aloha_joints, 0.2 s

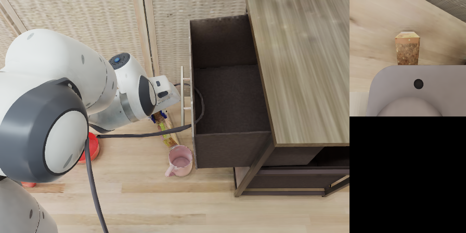R joints -4 12 -12 -142 -31 156 38, 460 -152 114, 1 -27 -96, 32 -91 26, 26. Camera -1 -251 889, 51 5 -86, 2 -100 -4
[-0.075, 0.209, -0.218, -2.481, -0.543, 2.728, 0.671, 0.32]

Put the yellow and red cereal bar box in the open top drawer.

[-0.054, 0.128, -0.196, -2.502, -0.518, 2.660, 0.673, 0.30]
